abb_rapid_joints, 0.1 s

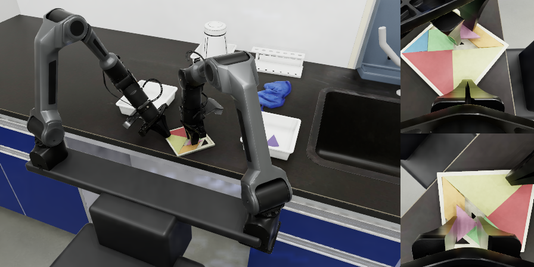R joints 49 124 -83 1 54 89, 273 -7 26, -2 0 -100, 68 74 -1, 27. L joints -19 110 -43 -72 33 -44, 263 84 23, 3 -59 -81, -100 0 -4, 0. Camera -515 -365 730, 72 30 -62, 39 -92 0
T_ROB_R: MoveAbsJ [48.6,123.7,-82.8,0.7,54.0,89.5], vmax, fine, tool0;
T_ROB_R: g_MoveTo 27.0;
T_ROB_L: MoveAbsJ [-19.5,110.1,-43.0,-72.4,32.9,-44.0], vmax, fine, tool0;
T_ROB_L: g_MoveTo 0.0;

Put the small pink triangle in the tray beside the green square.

T_ROB_R: MoveAbsJ [49.1,123.9,-84.2,0.1,55.4,90.1], vmax, fine, tool0;
T_ROB_R: g_MoveTo 23.7;
T_ROB_L: MoveAbsJ [-19.6,110.4,-42.8,-71.9,32.0,-44.3], vmax, fine, tool0;
